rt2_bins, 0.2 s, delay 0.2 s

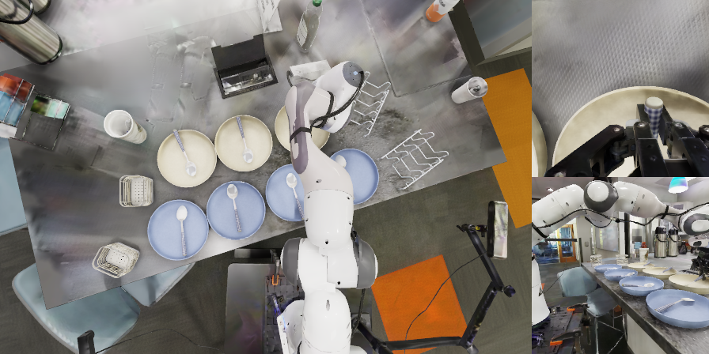R 807 37 39, 10 25 -96, 33 -92 -21, 15. Camera 450 206 988, 10 -6 -99, 2 -100 6

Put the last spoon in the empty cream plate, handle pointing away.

0 128 128 128 128 128 128 253
